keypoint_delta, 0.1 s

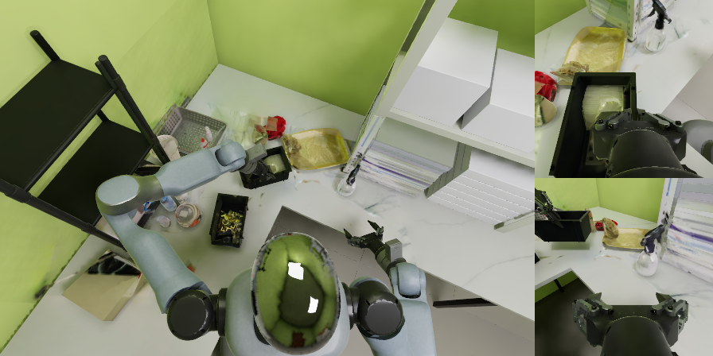R 357 1092 321, -27 60 75, 95 2 32, 103. L 36 1066 517, 50 85 15, 30 -1 -95, 10. Camera 1205, 1 90 43, 100 -1 0

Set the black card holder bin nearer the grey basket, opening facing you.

L497499502493498530493498508
